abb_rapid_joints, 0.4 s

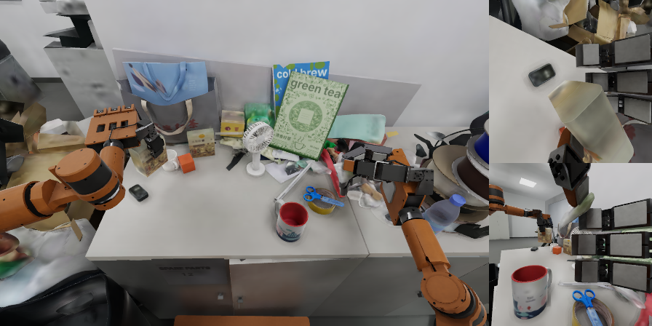R joints 80 -104 -74 -115 34 19 34, 489 -248 234, 5 100 -3, -59 5 81, 11, tips -134 -61 123, -116 -78 115, -87 -99 113, -67 -125 102. L joints -147 -60 -18 110 24 -92 99, 618 306 142, -10 -18 -98, 41 89 -20, 21, tips -136 58 129, -147 117 117, -102 123 113, -63 131 104. Torso joints 607. Base. Head 0 46. Camera 85 1 656, 69 0 -72, 1 -100 1
T_ROB_R: MoveAbsJ [80.3,-103.8,-73.6,-115.1,34.1,19.3,34.3], vmax, fine, tool0;
T_ROB_R: g_MoveTo 10.9;
T_ROB_R: Set_thumb [-134.3,-60.6,123.3];
T_ROB_R: Set_index [-115.6,-77.7,114.7];
T_ROB_R: Set_middle [-86.5,-98.8,113.2];
T_ROB_R: Set_ring [-67.2,-125.4,102.0];
T_ROB_L: MoveAbsJ [-146.6,-59.6,-17.6,109.7,24.5,-92.2,98.7], vmax, fine, tool0;
T_ROB_L: g_MoveTo 21.4;
T_ROB_L: Set_thumb [-136.1,58.5,129.0];
T_ROB_L: Set_index [-147.1,116.6,116.9];
T_ROB_L: Set_middle [-101.9,122.6,113.0];
T_ROB_L: Set_ring [-62.6,131.2,104.3];
Set_torso [607.4];
Set_base [0.0,0.0,0.0];
Set_head [0.0,46.1];

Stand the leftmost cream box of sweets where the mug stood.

T_ROB_R: g_MoveTo 10.0;
T_ROB_R: Set_thumb [-134.1,-60.8,123.1];
T_ROB_R: Set_index [-115.8,-77.8,114.7];
T_ROB_R: Set_middle [-87.1,-99.3,113.4];
T_ROB_R: Set_ring [-67.7,-125.9,102.2];
T_ROB_L: MoveAbsJ [-144.8,-61.2,-19.6,109.4,26.0,-89.8,100.6], vmax, fine, tool0;
T_ROB_L: g_MoveTo 19.5;
T_ROB_L: Set_thumb [-136.3,58.5,128.9];
T_ROB_L: Set_index [-147.4,116.8,116.6];
T_ROB_L: Set_middle [-102.0,122.7,113.0];
T_ROB_L: Set_ring [-62.5,131.0,104.2];
Set_base [0.0,0.0,0.1];
Set_head [0.0,45.9];
